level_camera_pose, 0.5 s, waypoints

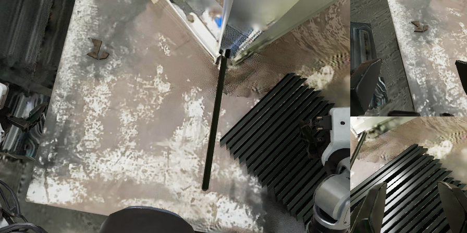R 269 802 193, -13 64 75, 99 10 8, 53. L -281 772 236, 37 59 72, 90 -3 -44, 82. Camera 934, 0 97 25, 100 0 0
R567700298487564575599510508053 L430693309537559572590497456082

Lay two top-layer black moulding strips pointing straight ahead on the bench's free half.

R558715307517586549588508454052
